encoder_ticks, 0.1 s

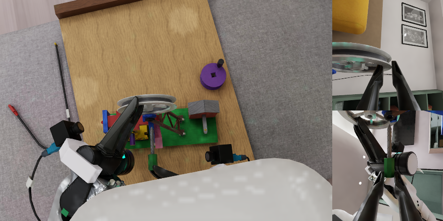R joints 11 -11 38 -27 102 13 17, 182 28 230, 57 75 35, 7 38 -92, 12. L joints -10 18 -21 -41 -127 23 4, 272 36 303, 70 -68 22, 3 33 94, 10. Camera 163 17 781, 19 -4 -98, -20 -98 0
2172,1924,2476,1742,3204,2200,2245,12,1939,2249,1814,1587,599,2308,2092,10

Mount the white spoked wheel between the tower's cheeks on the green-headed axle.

2172,1924,2476,1742,3204,2200,2245,0,1947,2251,1812,1592,605,2295,2098,0
